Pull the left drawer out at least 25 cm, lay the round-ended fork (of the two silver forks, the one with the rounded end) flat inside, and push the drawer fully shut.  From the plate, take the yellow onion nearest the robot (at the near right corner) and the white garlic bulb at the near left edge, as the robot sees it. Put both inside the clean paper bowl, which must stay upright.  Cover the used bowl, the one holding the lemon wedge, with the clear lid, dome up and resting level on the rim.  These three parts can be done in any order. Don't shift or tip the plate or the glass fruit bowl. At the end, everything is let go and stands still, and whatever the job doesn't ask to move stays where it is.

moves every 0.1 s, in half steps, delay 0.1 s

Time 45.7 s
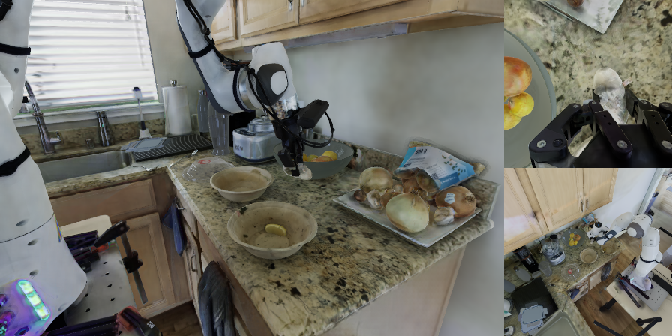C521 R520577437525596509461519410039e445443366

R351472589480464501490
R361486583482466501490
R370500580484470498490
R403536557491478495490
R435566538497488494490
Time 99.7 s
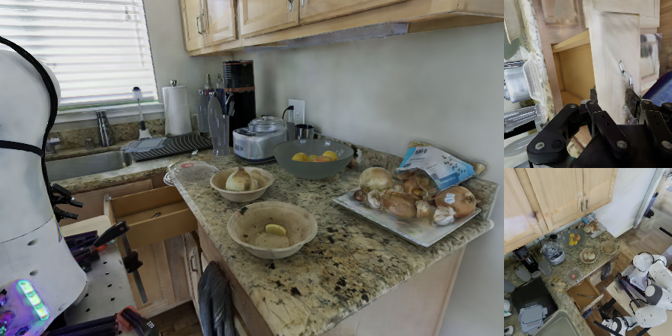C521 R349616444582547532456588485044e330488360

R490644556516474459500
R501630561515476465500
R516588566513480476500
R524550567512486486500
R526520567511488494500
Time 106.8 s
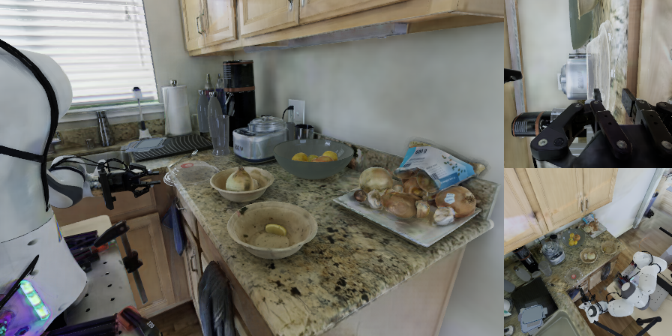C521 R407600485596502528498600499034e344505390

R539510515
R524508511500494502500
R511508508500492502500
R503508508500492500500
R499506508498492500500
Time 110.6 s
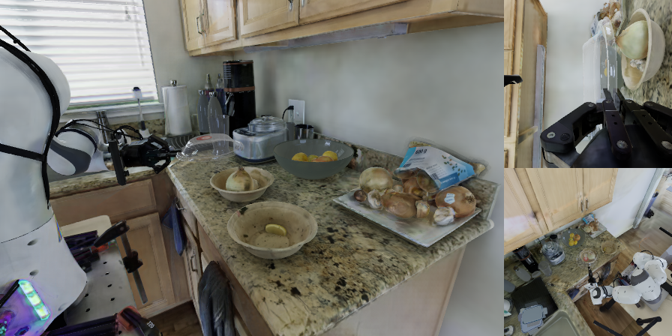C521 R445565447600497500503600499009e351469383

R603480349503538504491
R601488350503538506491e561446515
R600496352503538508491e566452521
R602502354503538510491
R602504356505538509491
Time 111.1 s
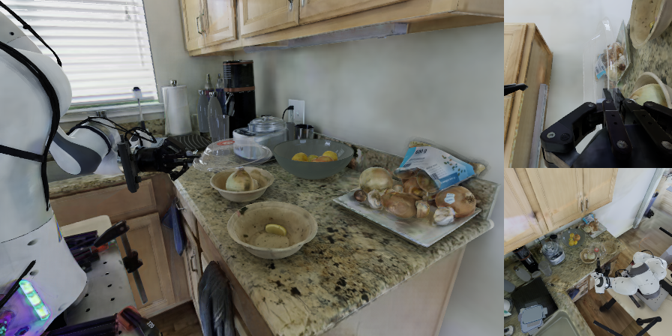C521 R465563419598497479503600498009e358463386

R603504360505538507491
R599506364505536507491
R598508370505534505491
R579536402505526507491
R559560433507520507491e553532557
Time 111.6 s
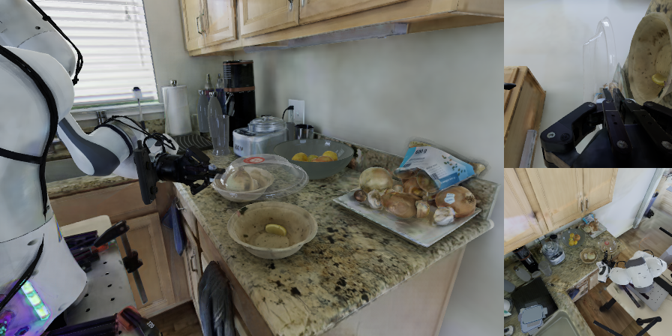C521 R482566393591502458498600499009e367462392

R536572472507510507491e536546555
R522576497505504503491
R514554514
R511532523
R511516523
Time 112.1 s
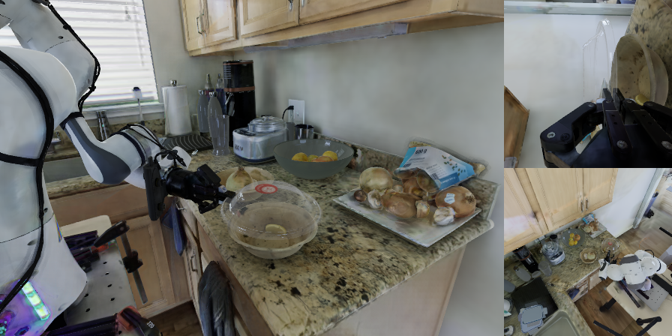C521 R485576388589507455493600502009e372465398

R509510521
R509506517
R508506515
R508506513
R505504507
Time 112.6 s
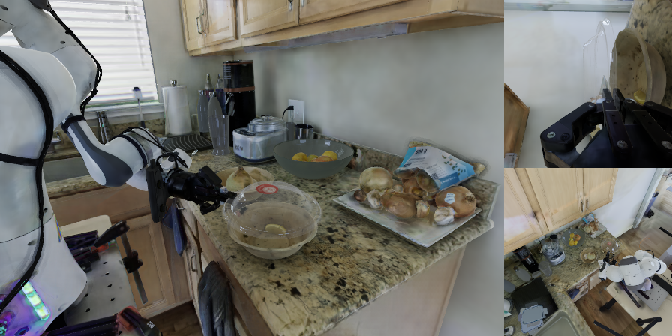C521 R486577390590506456494600502009e371468399

hold
hold
R497496496
R495494497
R496494499
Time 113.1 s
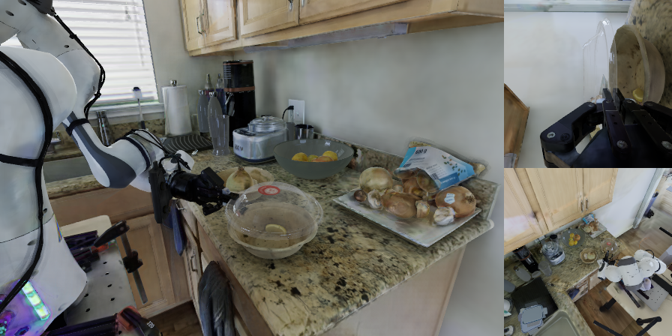C521 R486578391589505455495600502009e372470400

R496494499
R496494501
R498496500
R498496500
R496498501
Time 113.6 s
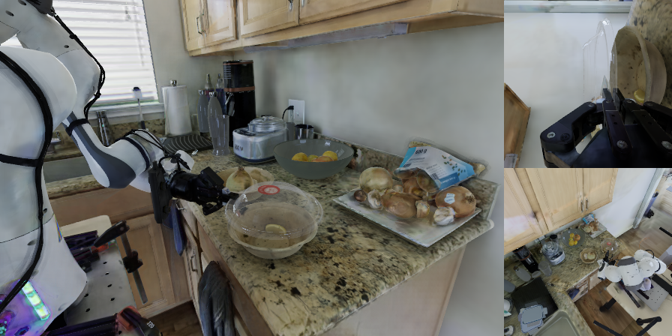C521 R486577391589505455496600502009e372469400

hold
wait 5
R500508498501500504491
R500516500503500508491
R500522500503500510491
R498528500504500512491
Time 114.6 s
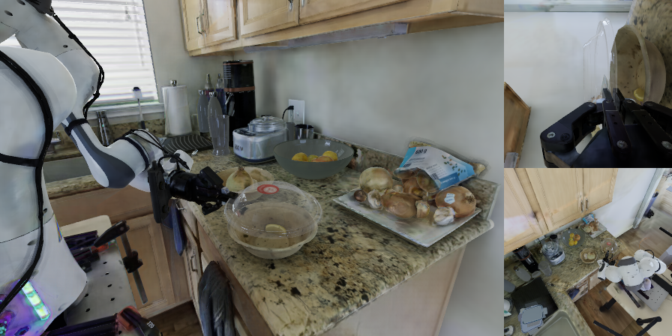C521 R486577391589505456495600502009e371469400

R498532500504500512491
R498534498504500514491
R500530498504502512491
R501524496503502510491
R503520495503502508491
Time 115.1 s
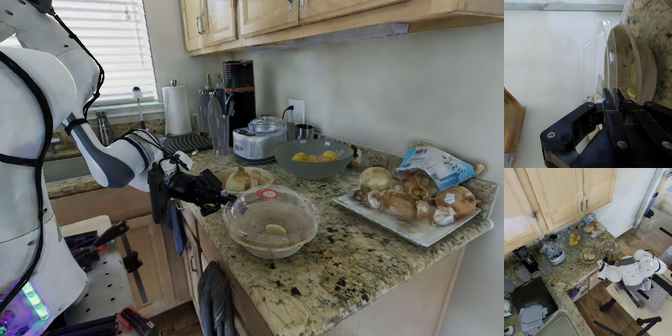C521 R485580392589509456492600504009e372469400

R502518498503502508491
R502518498503500508491
R502518498503500506491
R504514497
R504508497
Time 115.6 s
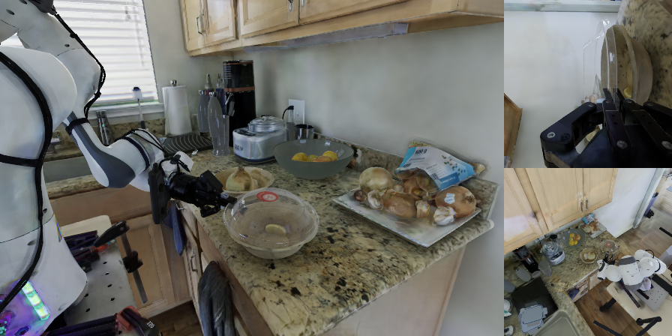C521 R485582391589511455490599505009e373469400

R502504500
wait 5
R503498506
R505498507
R505498507
R505498507
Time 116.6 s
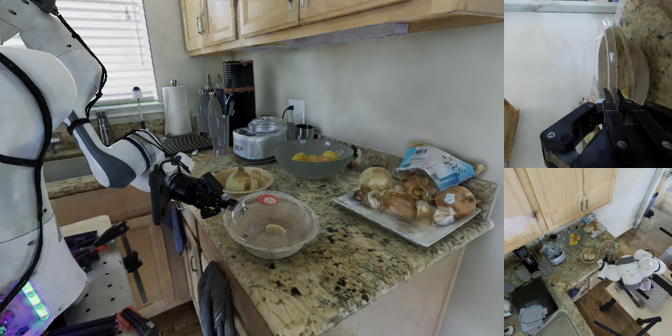C521 R485582391589512456489599505009e373469401

R503498506
R503498506
R503496506500500500514
R505492503500500500508
R505492503500500500508
R504492501
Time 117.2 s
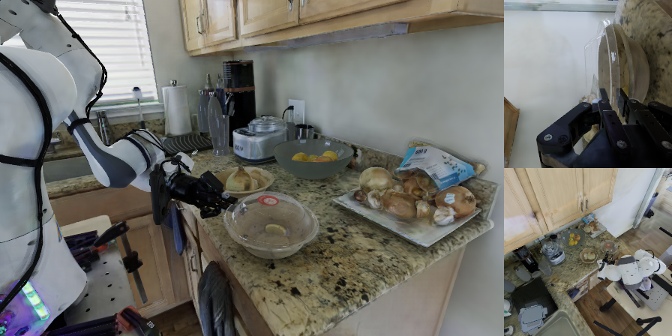C521 R486582392589512456489599505017e373469401

R494496503
R487500506
R481500509
R475500510
R471498508
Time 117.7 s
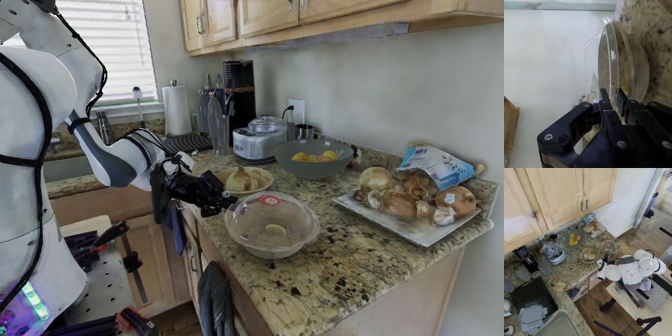C521 R485582394589513457489599506017e373469400

R469494507
R461488508497504496512
R455486509497506496512
R454454507495506493540
R458424504493506491535
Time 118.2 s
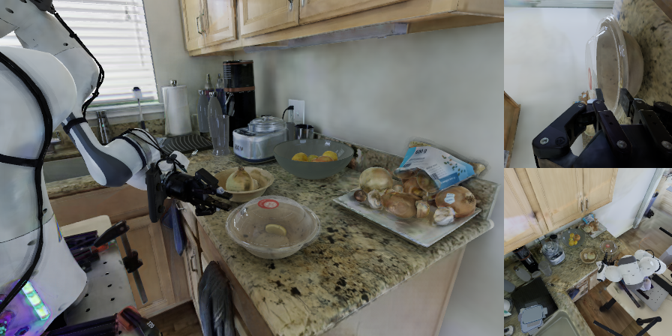C521 R481581397590511458490599506031e372466398

R467408499491506491540
R475402492491508493540
R479430483492508497537
R485456478492508501528
R487478478492506503518
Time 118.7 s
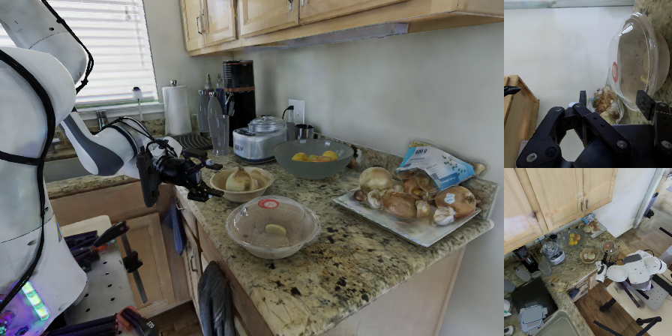C521 R478568399590505457497600504084e371460393

R489486481492506503508
R492488485494504501500
R492488487494504501500
R490492489494504501500
R491494491
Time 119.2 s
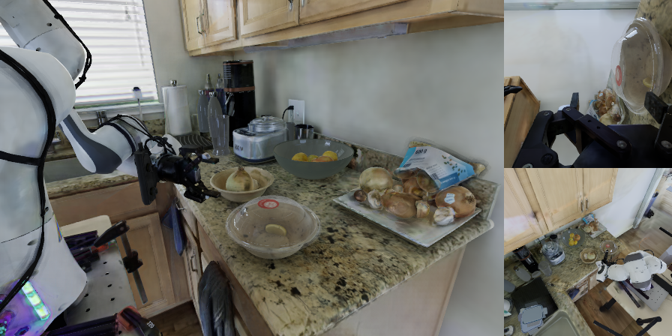C521 R478567397590504457497600502088e371458392

R493498493
R495500497
hold
hold
hold
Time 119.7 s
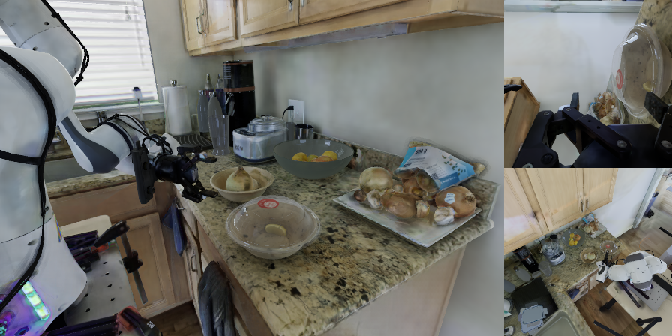C521 R476566396589504455496600501088e370458391

hold
hold
hold
hold
hold
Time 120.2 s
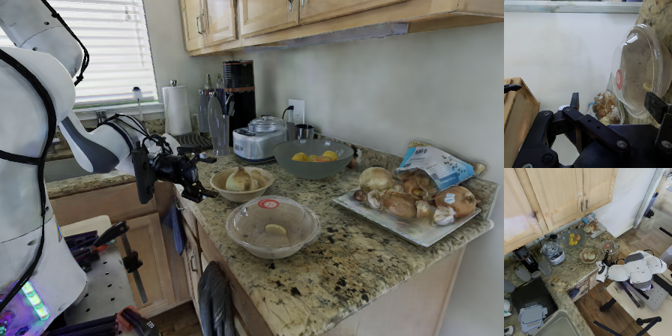C521 R476566396589504455496600501088e370458391

hold
hold
hold
hold
hold
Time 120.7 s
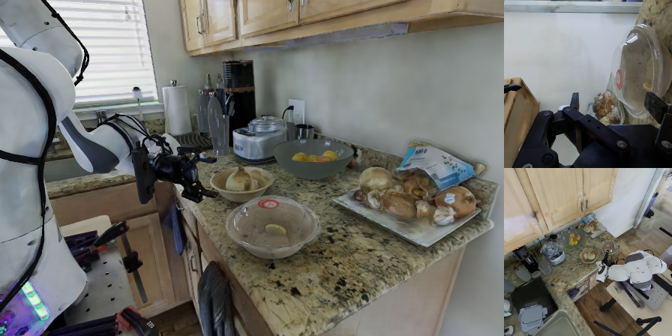C521 R476566396589504455496600501088e370458391

hold
hold
hold
hold
hold
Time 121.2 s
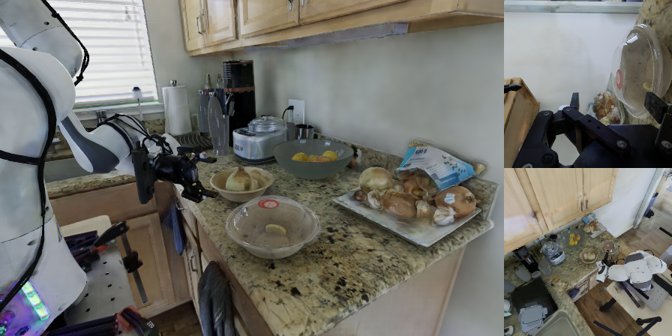C521 R476566396589504455496600501088e370458391

done
